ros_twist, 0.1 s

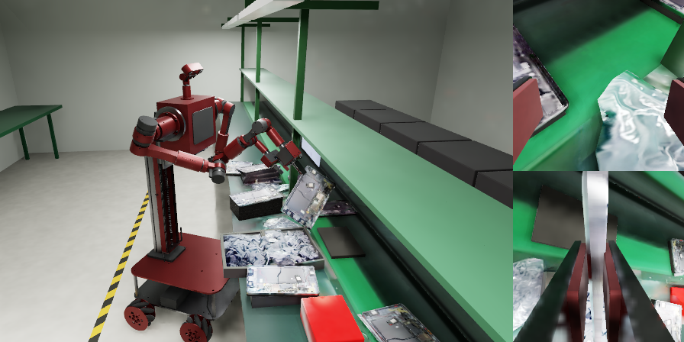R 679 -138 312, 69 -10 -72, 46 -71 54, 8. L 449 367 119, 79 -17 -59, -21 -98 1, 69. Camera 1030 -1740 911, -32 88 -34, 94 34 0

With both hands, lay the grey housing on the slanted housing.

right_twist: {linear: {x: -0.030, y: -0.003, z: 0.020}, angular: {x: 0.11, y: 0.05, z: -0.17}}
right_gripper: {position: 0.000}
left_twist: {linear: {x: -0.009, y: -0.053, z: 0.015}, angular: {x: -0.02, y: -0.16, z: -0.14}}
left_gripper: {position: 0.068}
